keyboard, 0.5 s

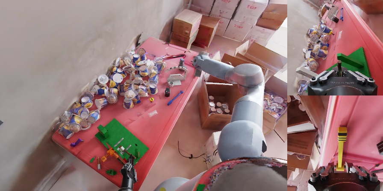R 425 872 950, 25 70 67, -95 3 32, 29. L -57 796 235, 5 42 90, 44 80 -40, 9. Camera 906, 0 80 60, 100 0 0

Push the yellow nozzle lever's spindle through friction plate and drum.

R> f4 w3 L> x9
